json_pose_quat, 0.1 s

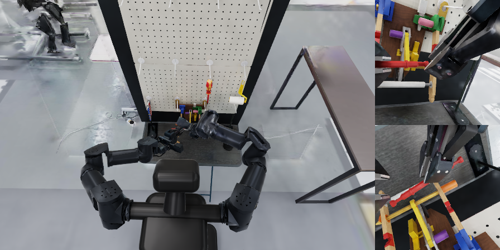R 521 -66 295, 52 14 -84, 79 -46 41, 20. L 547 12 273, 76 -60 -25, -38 -9 -92, 10. Camera -149 -43 1369, 55 1 -83, 3 -100 1
{"right": {"position": [0.521, -0.066, 0.295], "rotation": [0.085, 0.810, 0.515, 0.267], "gripper": 0.020}, "left": {"position": [0.547, 0.012, 0.273], "rotation": [0.180, -0.453, 0.649, -0.584], "gripper": 0.010}}

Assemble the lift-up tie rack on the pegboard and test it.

{"right": {"position": [0.521, -0.065, 0.295], "rotation": [0.083, 0.811, 0.514, 0.268], "gripper": 0.019}, "left": {"position": [0.561, -0.006, 0.295], "rotation": [0.205, -0.412, 0.659, -0.595], "gripper": 0.000}}
